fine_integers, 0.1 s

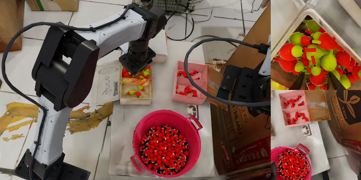R 271 -175 298, 42 0 -91, -2 -100 -1, 98. L 389 99 58, 0 -1 -100, 86 -51 0, 27. Camera 4 0 713, 43 11 -90, 32 -95 4
27143,-17482,29840,-30664,262,-6721,9820,38892,9899,5823,27222,15608,-72,2675

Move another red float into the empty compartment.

27151,-17486,29851,-30664,266,-6731,9820,38746,9950,5524,27275,15607,23,2419
